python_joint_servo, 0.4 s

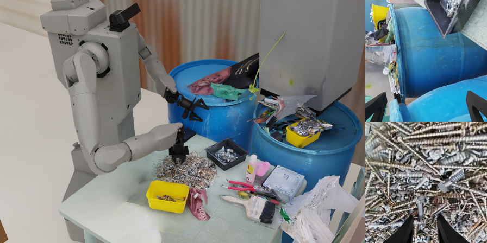R joints -33 -37 72 104 41 -39 80, 406 -54 30, 0 0 -100, 91 40 0, 26. L joints -18 55 -28 -125 -46 44 5, 444 252 163, 93 0 -37, -37 1 -93, 89. Camera 949 -1442 1317, -29 77 -56, 94 35 0
right.servo_j([-0.585, -0.654, 1.250, 1.823, 0.712, -0.681, 1.399])
right.gripper.move(0.026)
left.servo_j([-0.318, 0.961, -0.494, -2.188, -0.794, 0.763, 0.086])
left.gripper.move(0.089)

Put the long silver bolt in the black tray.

right.servo_j([-0.585, -0.655, 1.251, 1.825, 0.712, -0.681, 1.404])
right.gripper.move(0.002)
